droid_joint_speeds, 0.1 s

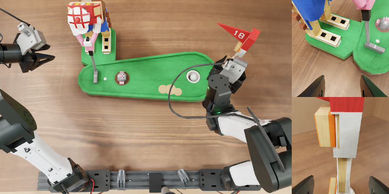R joints 16 93 24 52 46 12, 378 -268 132, 83 -51 -21, -52 -85 1, 60. L joints 29 118 105 -79 48 96, 400 339 181, 35 -65 -67, -90 -44 -4, 40. Camera 32 22 907, 28 1 -96, -1 -100 -1

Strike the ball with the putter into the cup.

[0.16, -0.17, -0.08, -0.14, 0.15, 0.07, 0.39, 0.00, 0.00, 0.00, 0.00, 0.00, 0.00, 0.59]
